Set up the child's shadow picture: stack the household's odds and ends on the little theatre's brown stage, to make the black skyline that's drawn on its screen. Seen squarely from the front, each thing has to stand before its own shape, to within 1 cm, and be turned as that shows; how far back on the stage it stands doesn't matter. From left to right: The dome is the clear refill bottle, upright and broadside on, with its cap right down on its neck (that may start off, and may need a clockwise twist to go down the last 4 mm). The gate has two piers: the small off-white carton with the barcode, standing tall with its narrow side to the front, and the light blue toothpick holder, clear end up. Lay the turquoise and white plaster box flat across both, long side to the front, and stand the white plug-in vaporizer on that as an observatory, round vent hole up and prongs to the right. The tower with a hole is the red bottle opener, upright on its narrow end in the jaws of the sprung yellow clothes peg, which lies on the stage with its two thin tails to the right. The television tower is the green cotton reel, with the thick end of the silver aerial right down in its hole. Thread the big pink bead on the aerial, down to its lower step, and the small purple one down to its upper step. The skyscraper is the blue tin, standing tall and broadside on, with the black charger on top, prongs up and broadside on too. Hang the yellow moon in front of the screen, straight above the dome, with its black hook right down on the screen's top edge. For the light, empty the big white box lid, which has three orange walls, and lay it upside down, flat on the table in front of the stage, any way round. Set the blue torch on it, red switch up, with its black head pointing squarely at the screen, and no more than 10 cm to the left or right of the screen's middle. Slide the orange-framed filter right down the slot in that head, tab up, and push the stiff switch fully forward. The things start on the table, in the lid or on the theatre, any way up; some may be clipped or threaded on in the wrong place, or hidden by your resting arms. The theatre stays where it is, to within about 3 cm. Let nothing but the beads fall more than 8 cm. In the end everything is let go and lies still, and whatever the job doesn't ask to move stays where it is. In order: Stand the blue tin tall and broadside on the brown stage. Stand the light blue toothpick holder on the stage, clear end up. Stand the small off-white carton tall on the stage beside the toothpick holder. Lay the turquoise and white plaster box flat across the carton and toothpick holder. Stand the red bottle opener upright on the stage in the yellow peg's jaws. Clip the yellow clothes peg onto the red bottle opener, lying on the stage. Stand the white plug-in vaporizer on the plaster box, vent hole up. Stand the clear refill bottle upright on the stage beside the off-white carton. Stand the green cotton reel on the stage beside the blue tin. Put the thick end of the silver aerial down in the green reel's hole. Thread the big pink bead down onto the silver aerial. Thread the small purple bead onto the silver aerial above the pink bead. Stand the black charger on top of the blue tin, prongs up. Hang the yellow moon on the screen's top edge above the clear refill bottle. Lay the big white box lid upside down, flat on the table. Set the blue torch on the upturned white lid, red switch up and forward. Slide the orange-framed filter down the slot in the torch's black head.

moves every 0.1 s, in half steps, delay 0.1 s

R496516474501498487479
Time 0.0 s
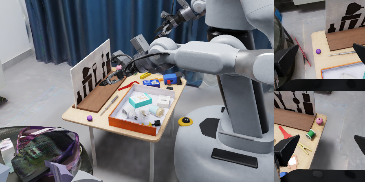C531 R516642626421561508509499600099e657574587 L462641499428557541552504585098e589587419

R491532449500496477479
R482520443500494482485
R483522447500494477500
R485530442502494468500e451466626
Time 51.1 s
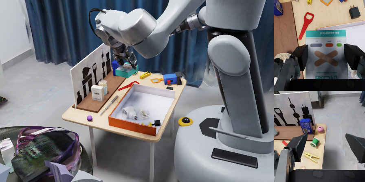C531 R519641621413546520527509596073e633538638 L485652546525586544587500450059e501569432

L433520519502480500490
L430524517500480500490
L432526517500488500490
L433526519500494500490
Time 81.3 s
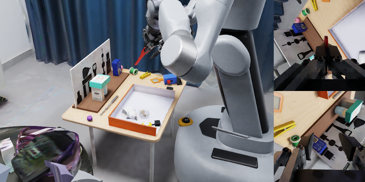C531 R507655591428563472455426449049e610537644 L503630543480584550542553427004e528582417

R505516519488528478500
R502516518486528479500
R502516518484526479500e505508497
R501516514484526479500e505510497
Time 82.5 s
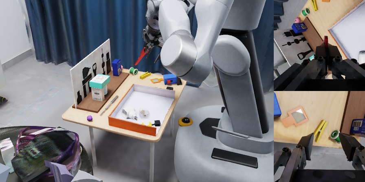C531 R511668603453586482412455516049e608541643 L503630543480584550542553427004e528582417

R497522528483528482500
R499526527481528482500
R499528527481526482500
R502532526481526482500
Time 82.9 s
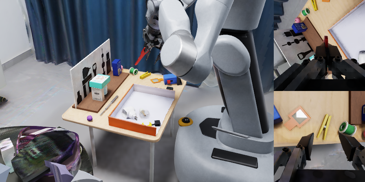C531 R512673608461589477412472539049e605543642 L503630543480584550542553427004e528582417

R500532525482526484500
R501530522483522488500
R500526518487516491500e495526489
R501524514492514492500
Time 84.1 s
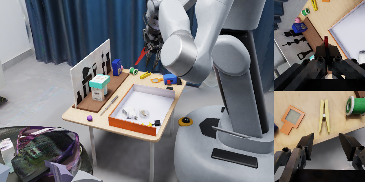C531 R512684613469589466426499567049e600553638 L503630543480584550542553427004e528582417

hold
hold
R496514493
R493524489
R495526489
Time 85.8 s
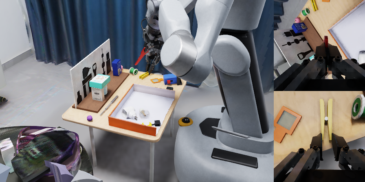C531 R509692610469589466426499567014e595559634 L503630543480584550542553427004e528582417

R504502499500498500490
R502502500500498500490
R502502500500500500490
R502502501
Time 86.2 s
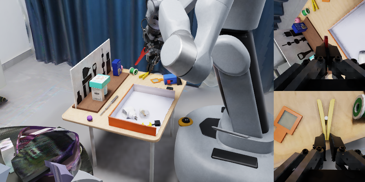C531 R509692610469589466425499566010e595558634 L503630543480584550542553427004e528582417

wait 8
R502482500
R500462498
R471454483500494500490
R442456467499488502490
R434460459499488504490
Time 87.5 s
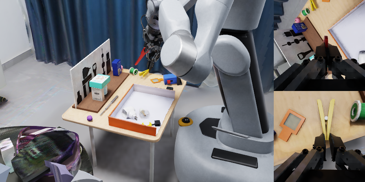C531 R507686609471589465424500565010e595556636 L503630543480584550542553427004e528582417

R440474459500488502490
R438482458500486500490
R432484457498484500490
R451488477500490502490
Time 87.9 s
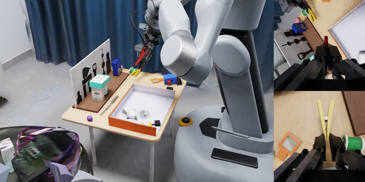C531 R496682599474589462418500557010e586557634 L503630543480584550542553427004e528582417

R454492481500492502490e465514482
R447494470500488500490
R427488456499484502490
R446488474500490502490
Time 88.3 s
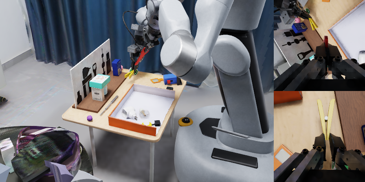C531 R486681593477589460413500550010e577560629 L503630543480584550542553427004e528582417

R454496481500492502490
R450502471500488500490
R436498460500486500490
R451496475500492502490
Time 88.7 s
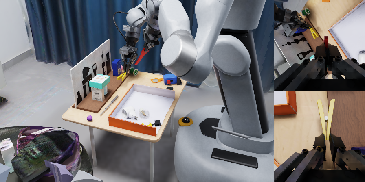C531 R478680587480588458410500543010e567562624 L503630543480584550542553427004e528582417

R465506490502496501490
R473516492502494500490
R471512483500494500490
R473510492
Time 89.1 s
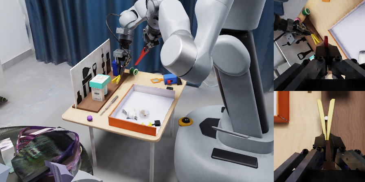C531 R469682582482588456407499538010e558563616 L503630543480584550542553427004e528582417

R481508499500498500490
R484504496
R484504496502496500490
R484504494
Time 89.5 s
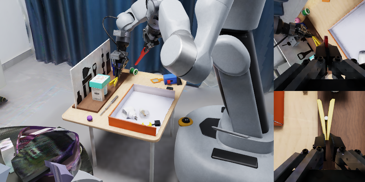C531 R466684580483588456407500536010e553565611 L503630543480584550542553427004e528582417

R482502492
R484502496500498500490
R489500499
R492498502
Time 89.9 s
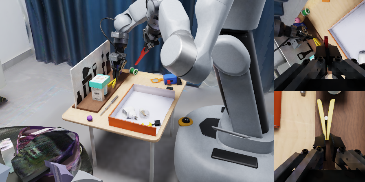C531 R464686579484588456406500534010e550565606 L503630543480584550542553427004e528582417

R497496503
R496496499
R495496497
R496496499
R496494499
R496496499
R496496499
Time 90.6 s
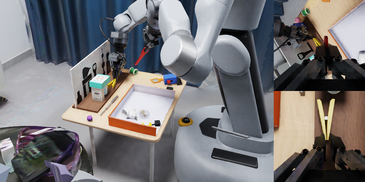C531 R464686579484588456406500535010e549565606 L503630543480584550542553427004e528582417

R496496501
R496496499
R496496499
R496496499
R496496499
R498498499
hold
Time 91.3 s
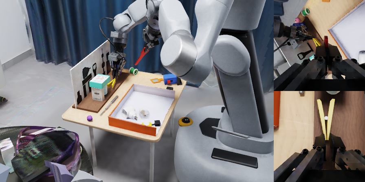C531 R464685579484588456406500534010e549565606 L503630543480584550542553427004e528582417

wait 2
R502504500501502498490
R504510501503504495490
R504514499502504493490
R504510499500502494490
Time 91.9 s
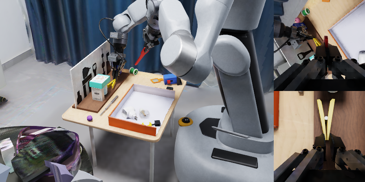C531 R464686579485589457407501536010e548565605 L503630543480584550542553427004e528582417

R502508501
R500508506
R501508504
R502506500
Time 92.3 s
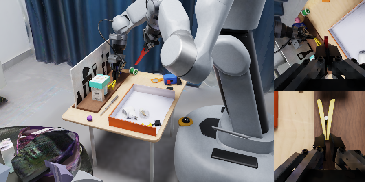C531 R464688579486590458407503536010e546566601 L503630543480584550542553427004e528582417

R502504500
R501504498
R503504497
R504502499
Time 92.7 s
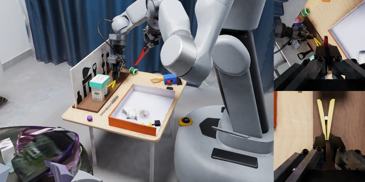C531 R464688580486590458407503536010e546566600 L503630543480584550542553427004e528582417

R504502499
R504504499
R504504501
R504504501
R504502499
R504502499
R504502499
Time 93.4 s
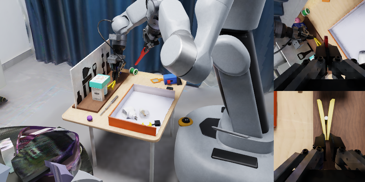C531 R464688579486590458407503536010e546566600 L503630543480584550542553427004e528582417

R505504503
R505504503
R503504503
R503504503 L477512514497494495497
R504502501 L453524528495486489497
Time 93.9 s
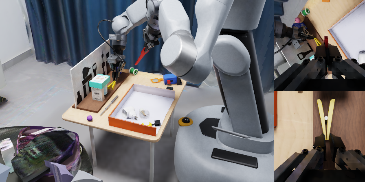C531 R464688579486590458407503536010e546566600 L503630544481585550543552427004e527583419

R504502501 L441526529495484489497
L442532525494482485497
R503504503 L441532529493478481497
R503504503 L453522520493484487497
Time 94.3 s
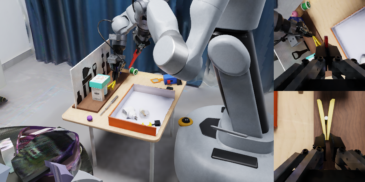C531 R464688579486590457407503536010e546566600 L493635550485588545556545431004e524587430

R502504501 L453524520492484485497
L449530527493478479497
L457520517495484489497
L460524514493484487497
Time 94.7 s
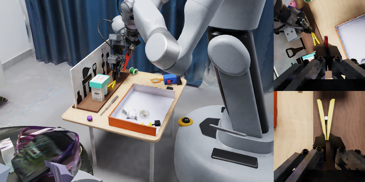C531 R464688579486590458407503536010e546566600 L484640555490592539569535437004e519588443

L454530524491478480497
L440532532493474479497e460486570
L438540524490474478497e456478565
L461528510493486487497
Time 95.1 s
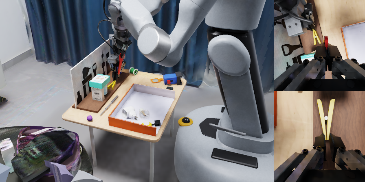C531 R464689579486590458407503536010e546566600 L475645561498594534582521447004e514587454

L466528513493486487497
L462534520492484484497
L459528518495484487497
L469532508496488491497e474476527
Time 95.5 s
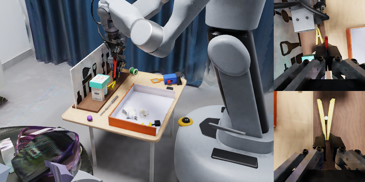C531 R464689579486590458407503537010e546566600 L468651565504596529589510455004e509584465

L479532505496490491497e474476521
L478526501495492495497
L484522504497494495497
L491518504499496494497
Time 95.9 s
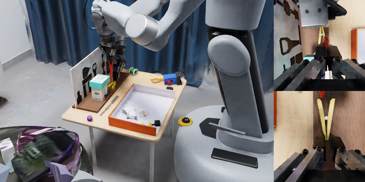C531 R464689579486590458407503537010e546566600 L464657567507596527592504461004e506581470

L488512503499496496497
L490512502498496499497e483484506
L491510506500496498497e481482507
L488512501498496499497
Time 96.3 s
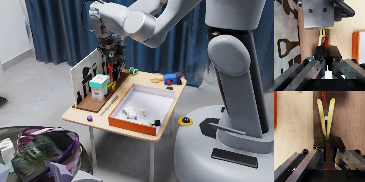C531 R464689579486590458407503537010e546566600 L462659568509596527593501463004e504579473

L491510498
L499504502
hold
hold
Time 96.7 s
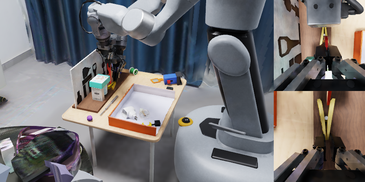C531 R464689579486590458407503537010e546566600 L461661568509596526594500465004e503578474

hold
L501502498
L502506493500500498497
L502512493
L503514495
L504516499e494494500
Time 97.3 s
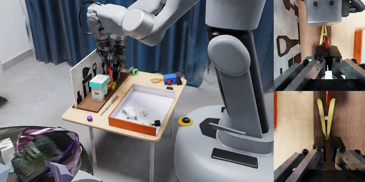C531 R464689579486590458407503537010e546566600 L461662567510596526594500465004e503578474

L502518500e492492500
L494514493
L497514495
L500514498
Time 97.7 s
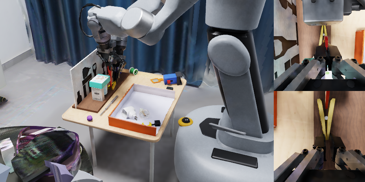C531 R464689579486590458407503536010e546566600 L461665567510596526594500465004e503577474

L502514500
L503512497
L503508497
L502506500
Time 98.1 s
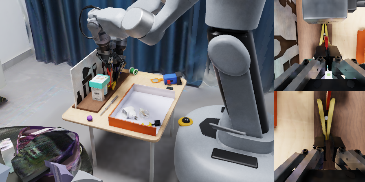C531 R464689579486590458407503536010e546566600 L461667567510596526594500465004e503578475

L502504500e493494498
Le493494498
L497500495
hold
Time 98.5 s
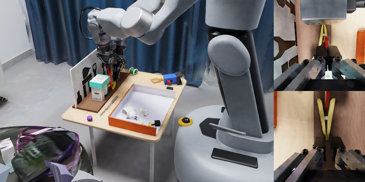C531 R464689579486590458407503536010e546566600 L461667568510596526594499465004e502577474

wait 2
R500498500500500500514
R500498500500500500507
hold
R499500504
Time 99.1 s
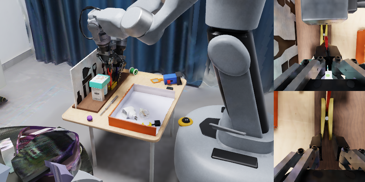C531 R464689579487590458407503536019e546566600 L461667567510596526594499465004e502577474

R499500504
hold
R499500502500500502516
R499500502500500502516
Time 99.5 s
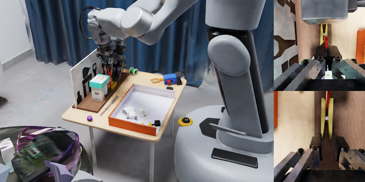C531 R464689579487590458407503536021e546566600 L461667567510596526594500465004e502577474

R500500502500502500511
hold
hold
hold
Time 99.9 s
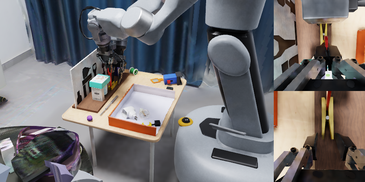C531 R465689579486590458407503537034e546566601 L461667567510596526594500465004e502577474

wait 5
L500500500500500500516
L500500500500500500516
L500500502500500500513
hold
hold
